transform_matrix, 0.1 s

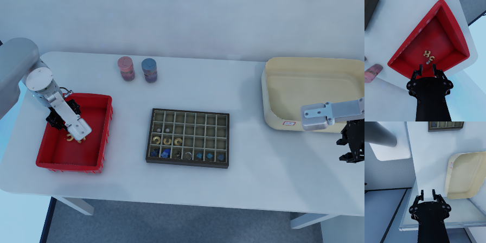R 383 -294 269, 0 -1 -100, 100 2 0, 29. L 468 391 109, 0 1 -100, -77 64 1, 34. Camera 122 37 862, 45 4 -89, 9 -100 0
right matrix: -0.017 1.000 -0.002 0.383 1.000 0.017 -0.005 -0.294 -0.005 -0.002 -1.000 0.269; gripper: 0.029
left matrix: -0.641 -0.767 -0.003 0.468 -0.767 0.641 0.005 0.391 -0.002 0.006 -1.000 0.109; gripper: 0.034

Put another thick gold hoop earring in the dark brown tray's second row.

right matrix: -0.017 1.000 -0.003 0.383 1.000 0.017 -0.006 -0.294 -0.006 -0.003 -1.000 0.268; gripper: 0.030
left matrix: -0.642 -0.765 -0.058 0.470 -0.767 0.639 0.055 0.389 -0.005 0.080 -0.997 0.090
